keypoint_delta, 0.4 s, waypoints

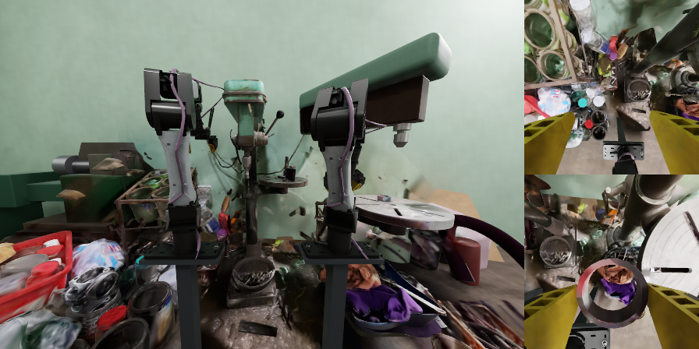R 322 135 617, 5 91 42, 100 -7 3, 79. L -273 -25 691, -2 89 46, 100 1 3, 94. Camera 655, 0 12 99, 100 0 0

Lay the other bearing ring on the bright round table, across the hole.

R617486474515490512467506496
